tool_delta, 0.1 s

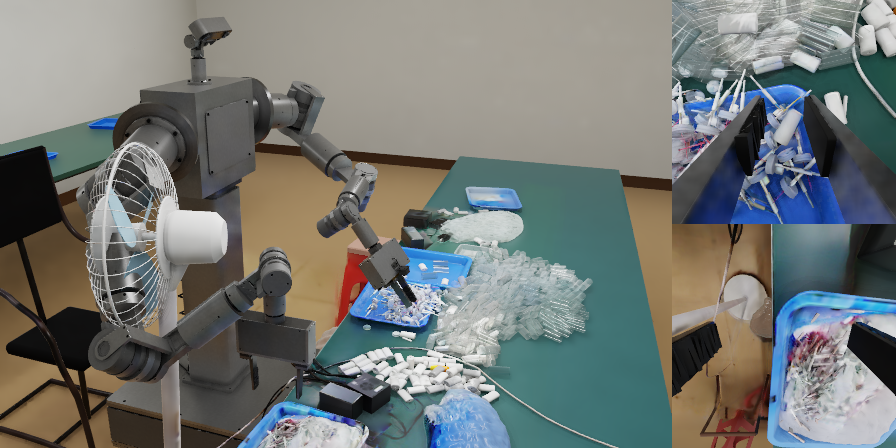R -129 817 1201, -1 100 -1, 95 0 -32, 96. L 206 818 1623, 56 78 -28, -49 4 -87, 27. Camera 900, 0 34 94, 100 0 0

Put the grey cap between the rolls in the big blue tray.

R500500500500500500499 L503543487503508494498
